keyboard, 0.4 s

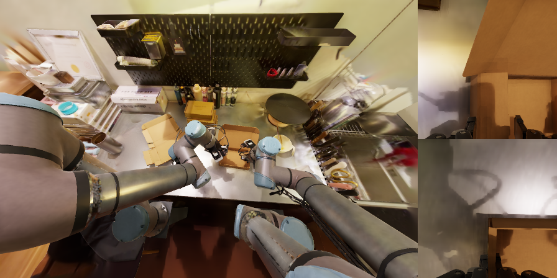R 238 714 246, 3 99 15, -99 1 16, 9. L 63 668 282, 42 90 3, 90 -42 -14, 45. Camera 748, -2 87 50, 100 2 0

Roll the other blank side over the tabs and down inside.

R> x9 L> a14 f3 w1 i1 j3 x1
